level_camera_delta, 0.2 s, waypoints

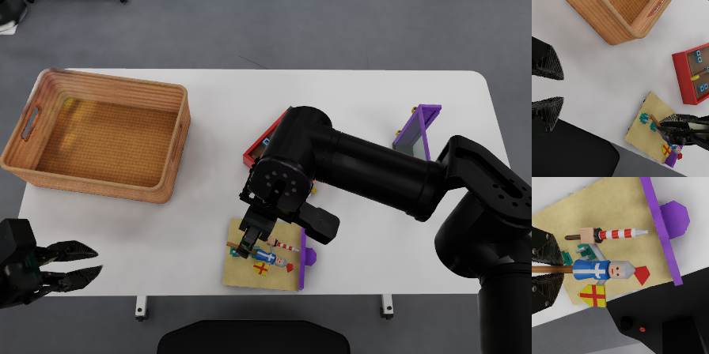R -30 805 174, -26 94 -24, -35 -33 -88, 9. L -300 712 127, 50 82 28, 50 0 -87, 21. Camera 872, 2 92 39, 100 -2 0

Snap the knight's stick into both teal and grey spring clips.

R505504500510484504491 L500500500500500500501
